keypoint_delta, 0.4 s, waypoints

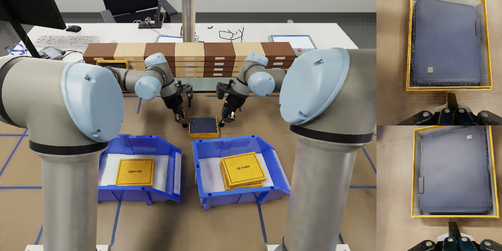R 147 735 590, -34 90 -26, -2 27 96, 0. L -15 736 587, 34 91 -25, 2 -27 -96, 0. Camera 759, 0 78 62, 100 0 0

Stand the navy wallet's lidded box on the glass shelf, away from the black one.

R501504505500496491500497491 L499503506500497491500499490
